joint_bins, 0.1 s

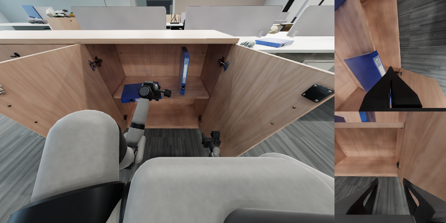R joints 47 21 5 -123 8 -3 -2, 422 -232 366, 97 0 -25, 0 -100 0, 61. L joints -7 7 -7 -118 -81 3 -97, 608 138 551, 39 -6 -92, -90 16 -40, 0. Torso joints 238. Base. Camera 63 59 976, 70 0 -72, 0 -100 0

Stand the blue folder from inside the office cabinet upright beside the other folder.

128 128 128 128 128 128 128 176 129 128 128 126 127 129 132 37 128 128 128 128
